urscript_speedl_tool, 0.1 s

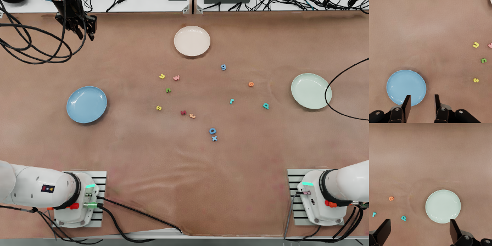R 531 614 640, 1 100 -2, 100 -1 -3, 89. L -369 666 559, -2 100 -7, 99 1 -15, 39. Camera 1027, -1 95 32, 100 1 0

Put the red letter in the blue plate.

speedl(in_tool([0.000, 0.000, 0.000, 0.00, 0.00, 0.00]), a=5) # right
rq_move(0) # right
speedl(in_tool([-0.012, 0.229, 0.152, 0.03, 0.06, 0.71]), a=5) # left
rq_move(141) # left
